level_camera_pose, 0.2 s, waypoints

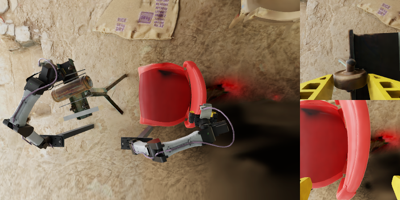R 129 1178 -103, -6 88 47, 100 8 -3, 94. L -721 1149 132, -19 90 40, 94 4 35, 38. Camera 2003, -14 99 -3, 99 14 0
R532794224494588547600508497094 L320787283481590540594504535038

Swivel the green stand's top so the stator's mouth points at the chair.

R532795224494588547600509497094 L325791288490591541599505514032
